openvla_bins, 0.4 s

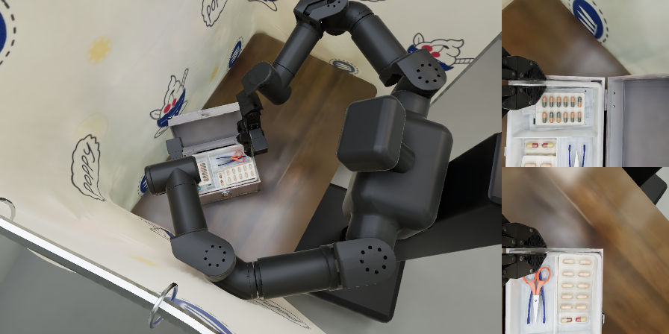R -3 -51 1234, 5 52 86, -96 25 -10, 8. L -211 59 1200, -6 13 99, 96 -25 10, 9. Camera 1292, 0 -32 -95

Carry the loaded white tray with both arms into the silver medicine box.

129 128 128 128 128 128 55 128 127 128 128 128 128 56
